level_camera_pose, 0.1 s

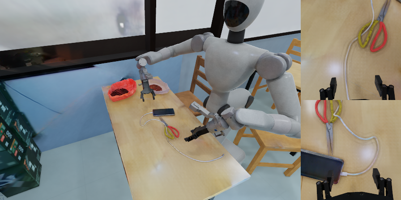R -13 663 927, 21 75 -62, -93 -4 -36, 71. L 215 663 587, -53 78 34, 61 7 79, 71. Camera 799, 0 59 81, 100 0 0
R497666482521575438407496464071 L554666397447578534561507579071

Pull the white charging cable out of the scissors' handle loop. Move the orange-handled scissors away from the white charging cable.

R497666477525576440410495456071 L552667402453580537568507573071
